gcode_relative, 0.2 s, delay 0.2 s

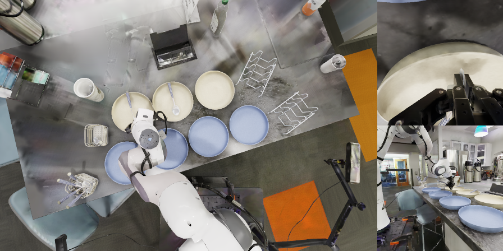R 558 422 30, 28 34 -90, -58 81 13, 8. Camera 450 206 988, 10 -6 -99, 2 -100 6

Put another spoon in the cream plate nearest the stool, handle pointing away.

G91 G1 X0.5 Y0.2 Z0.2 A0.0 B0.0 C0.0 S0.0
